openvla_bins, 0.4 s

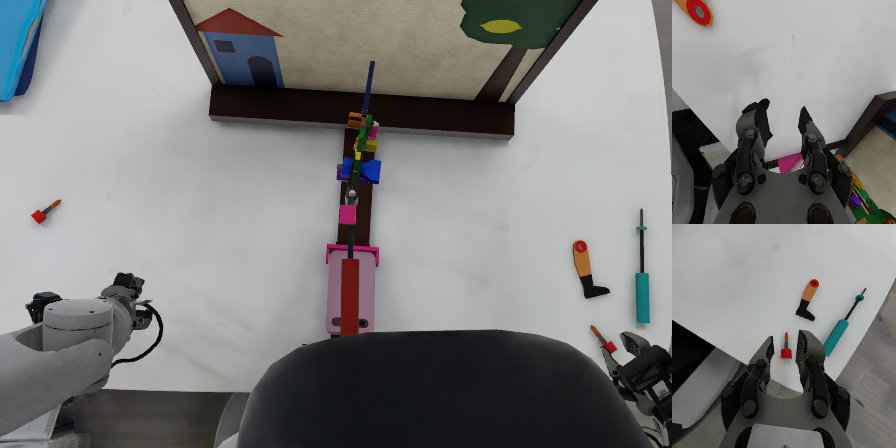R 447 194 986, -39 -61 69, 82 -57 -3, 31. L -318 114 976, -5 -12 99, 6 -99 -12, 37. Camera 1072, 0 -17 -99

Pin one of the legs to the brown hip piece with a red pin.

145 142 138 106 114 141 69 102 145 135 107 99 103 79
